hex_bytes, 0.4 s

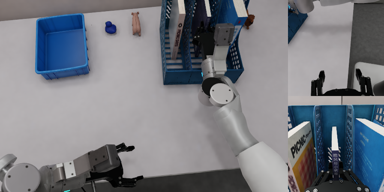R 191 586 529, -2 0 100, 100 -2 2, 12. L -26 626 111, 80 54 25, 30 0 -96, 70. Camera 750, 0 90 43, 100 0 0

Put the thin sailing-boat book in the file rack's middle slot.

8038067FF7FA81180696080080080080080080008C
